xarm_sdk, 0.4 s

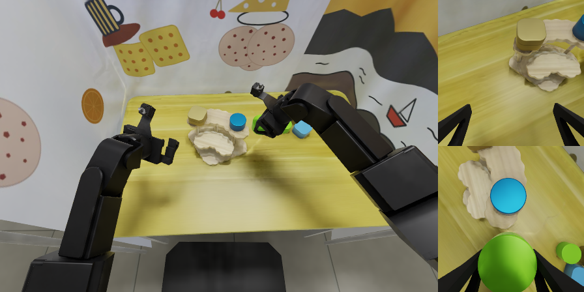R 579 -107 186, 27 37 -89, 82 -57 1, 55. L 519 193 189, 67 -24 -71, -34 -94 0, 98. Base. Camera 219 22 668, 50 0 -86, 1 -100 0
right.set_servo_cartesian([578.5, -106.5, 185.9, 179.3, -27.6, 55.4])
right.set_gripper_position(466)
left.set_servo_cartesian([518.8, 193.0, 189.5, -180.0, -45.1, -20.0])
left.set_gripper_position(834)
base.move(0.0, 0.0, 0.0)

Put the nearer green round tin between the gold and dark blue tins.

right.set_servo_cartesian([622.6, -20.6, 217.3, 179.6, -28.7, 55.8])
right.set_gripper_position(407)
left.set_servo_cartesian([518.9, 192.9, 189.5, -180.0, -45.1, -20.0])
left.set_gripper_position(849)
